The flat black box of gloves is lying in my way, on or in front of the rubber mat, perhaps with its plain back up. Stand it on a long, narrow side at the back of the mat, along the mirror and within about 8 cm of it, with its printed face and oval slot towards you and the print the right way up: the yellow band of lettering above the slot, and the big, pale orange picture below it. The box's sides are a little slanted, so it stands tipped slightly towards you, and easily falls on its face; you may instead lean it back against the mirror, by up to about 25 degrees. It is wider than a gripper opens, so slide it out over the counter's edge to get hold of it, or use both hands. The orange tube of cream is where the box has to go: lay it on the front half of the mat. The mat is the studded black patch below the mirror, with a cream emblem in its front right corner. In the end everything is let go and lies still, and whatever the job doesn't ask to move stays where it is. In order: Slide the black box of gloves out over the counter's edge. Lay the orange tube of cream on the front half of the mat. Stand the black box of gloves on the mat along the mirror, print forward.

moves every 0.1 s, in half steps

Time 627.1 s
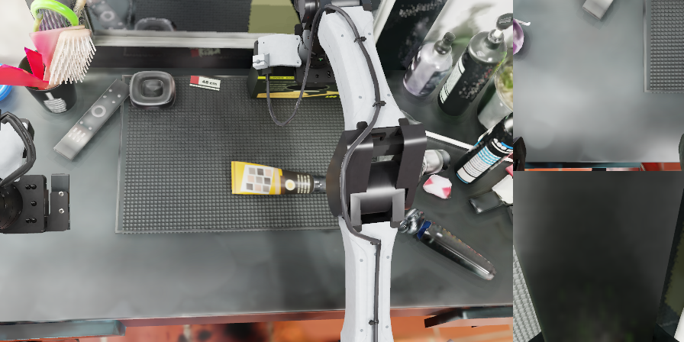C567 R534698381504598518497482598037 L432667309497593537600501505098

R502520496496502498496
R502514496496500498491
R502508496
R502508496
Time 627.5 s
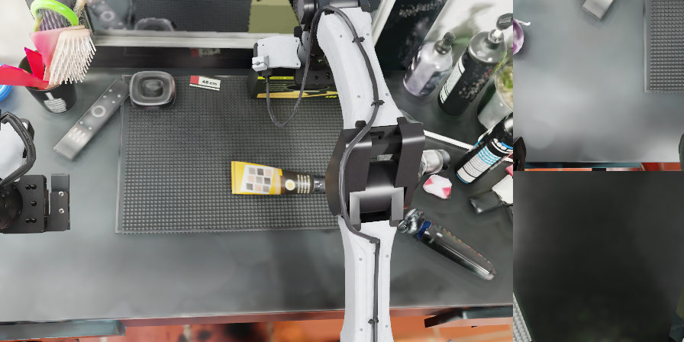C567 R534700381504598517497483598031 L432667309497593537600501505098

R502506496498500500505
R500504496498500500505
R500502496498500500507
R500502496498500500505
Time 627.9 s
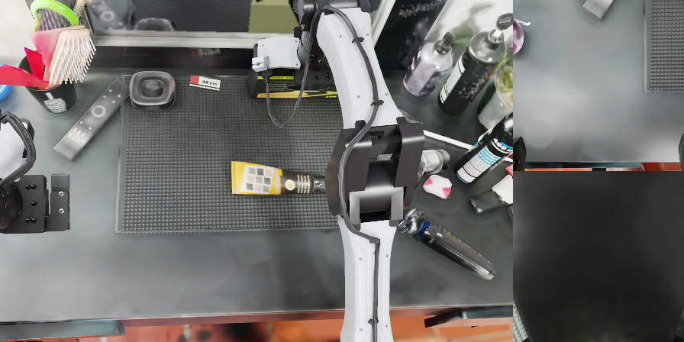C567 R534700381505598517497483598037 L432667309497593537600501505098

R500502498500500500508
R500502498500500500506
R500502496500500500508
R500496500502500500506
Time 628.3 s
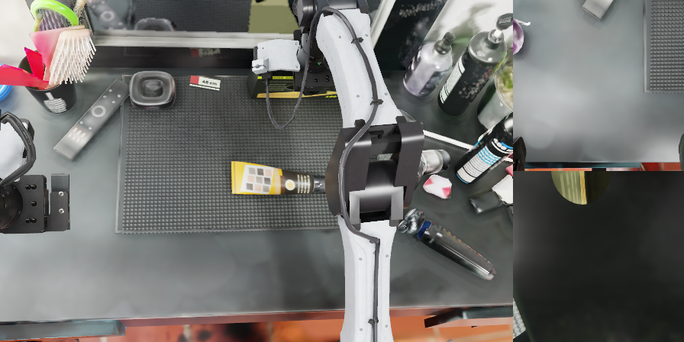C567 R534701380505599515497485599048 L432667309497593537600501505098

R500492502502500500508
R500488504504500500506
R500488504504500500507
R500488504504500500505
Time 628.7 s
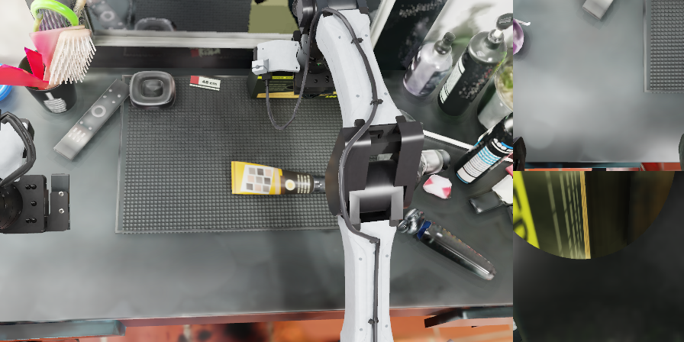C567 R534702380505599516497485599057 L432667309497593537600501505098

R500470500506500500500
R500452498508500501500
R500432494512500501500
R501412492514500501500
